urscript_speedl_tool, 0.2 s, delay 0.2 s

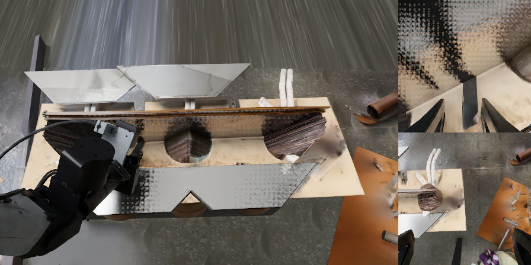R 359 247 233, -2 88 48, 100 0 3, 98. L -123 549 246, 27 62 74, 93 2 -36, 36. Camera 563, 4 88 48, 100 -4 0

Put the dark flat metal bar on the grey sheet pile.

speedl(in_tool([0.000, 0.000, 0.000, 0.00, 0.00, 0.00]), a=5) # right
rq_move(0) # right
speedl(in_tool([0.002, 0.002, 0.002, -0.04, 0.01, 0.00]), a=5) # left
rq_move(164) # left
